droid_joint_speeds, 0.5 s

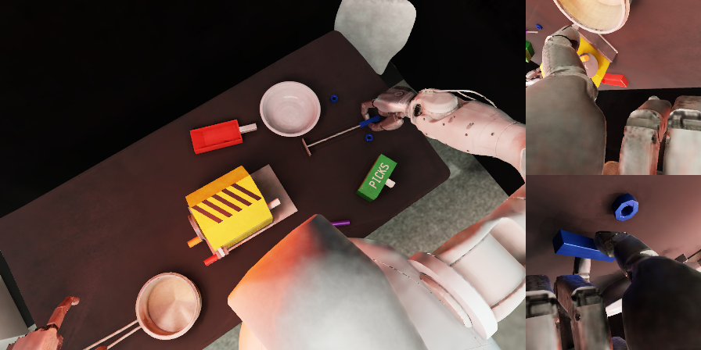R joints 4 -78 53 81 -93 -11 13, 353 -478 25, 8 29 -95, -93 36 4, 12, tips -47 -83 193, -46 -103 194, -28 -77 96, -8 -81 89, 10 -88 81. L joints 59 -112 21 110 -88 8 26, 331 396 222, 0 -34 -94, 100 1 0, 98, tips -67 38 195, -71 155 195, -29 79 95, -10 81 92, 9 87 81. Camera 188 45 1038, 22 -17 -96, -61 -79 0

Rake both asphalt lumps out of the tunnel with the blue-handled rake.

[-0.08, -0.13, 0.02, 0.13, 0.06, -0.06, -0.03, 1.00, 0.000, 0.000, 0.000, 0.000, 0.000, 0.000, 0.000, 0.000, 0.000, 0.000, 0.000, 0.000, 0.000, 0.000, 0.000, 0.00, 0.00, 0.00, 0.00, 0.00, 0.00, 0.00, 0.00, 0.000, 0.000, 0.000, 0.000, 0.000, 0.000, 0.000, 0.000, 0.000, 0.000, 0.000, 0.000, 0.000, 0.000, 0.000]
